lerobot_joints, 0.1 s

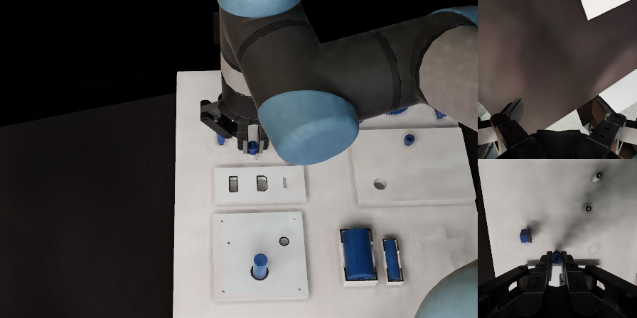R joints -180 -65 105 -130 -90 17, 581 -116 50, 0 0 -100, -29 -96 0, 12. L joints -205 -117 115 -88 -91 17, 323 246 308, -1 -2 -100, -66 -75 2, 85. Camera 186 35 789, 45 -15 -88, -32 -95 0
{"right_j1.pos": -180.1, "right_j2.pos": -65.0, "right_j3.pos": 105.1, "right_j4.pos": -130.2, "right_j5.pos": -89.8, "right_j6.pos": 16.8, "right_grip.pos": 14, "left_j1.pos": -204.5, "left_j2.pos": -117.3, "left_j3.pos": 115.3, "left_j4.pos": -88.0, "left_j5.pos": -91.0, "left_j6.pos": 16.9, "left_grip.pos": 100}

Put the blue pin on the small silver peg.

{"right_j1.pos": -180.1, "right_j2.pos": -64.8, "right_j3.pos": 105.1, "right_j4.pos": -130.3, "right_j5.pos": -89.8, "right_j6.pos": 16.8, "right_grip.pos": 0, "left_j1.pos": -204.5, "left_j2.pos": -117.3, "left_j3.pos": 115.3, "left_j4.pos": -88.0, "left_j5.pos": -91.0, "left_j6.pos": 16.9, "left_grip.pos": 100}
